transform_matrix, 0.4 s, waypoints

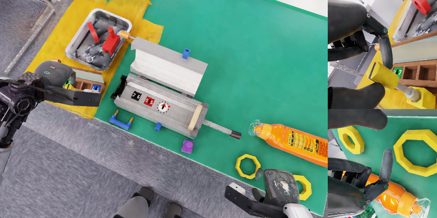R 297 -209 51, 0 0 -100, 98 18 0, 28, tips 44 124 99, 50 125 146, 32 95 72, 10 104 72, -13 111 70. L 294 461 117, -10 12 -99, -95 -30 6, 19, tips 39 -128 90, 44 -125 146, 18 -97 70, -3 -104 71, -18 -108 68. Camera 203 77 759, 25 12 -96, 45 -89 0
right matrix: -0.177 0.984 0.003 0.297 0.984 0.177 0.003 -0.209 0.002 0.003 -1.000 0.051; gripper: 0.028; thumb: 0.044 0.124 0.099; index: 0.050 0.125 0.146; middle: 0.032 0.095 0.072; ring: 0.010 0.104 0.072; little: -0.013 0.111 0.070
left matrix: 0.294 -0.951 -0.097 0.294 -0.946 -0.304 0.116 0.461 -0.140 0.058 -0.989 0.117; gripper: 0.019; thumb: 0.039 -0.128 0.090; index: 0.044 -0.125 0.146; middle: 0.018 -0.097 0.070; ring: -0.003 -0.104 0.071; little: -0.018 -0.108 0.068

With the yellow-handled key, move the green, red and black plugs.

right gripper: 0.025; index: 0.050 0.126 0.146
left matrix: 0.280 -0.956 -0.090 0.300 -0.949 -0.290 0.123 0.453 -0.143 0.051 -0.988 0.158; gripper: 0.013; thumb: 0.039 -0.128 0.091
